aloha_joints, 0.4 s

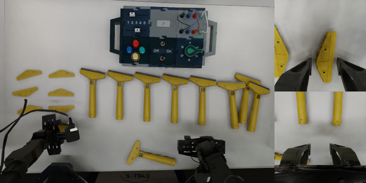R joints 21 -8 58 -1 42 -157, 192 -214 113, -1 0 -100, -2 -100 0, 44. L joints 7 16 62 1 12 89, 204 318 19, 0 0 -100, -99 -10 0, 41. Camera 431 -9 875, -8 1 -100, 0 -100 -1
[0.129, 0.282, 1.076, 0.009, 0.204, 1.548, 0.57, 0.364, -0.148, 1.010, -0.021, 0.725, -2.736, 0.62]

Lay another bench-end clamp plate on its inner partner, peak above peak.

[0.249, 0.157, 1.000, -0.001, 0.398, 1.674, 0.72, 0.364, -0.148, 1.010, -0.021, 0.725, -2.736, 0.62]
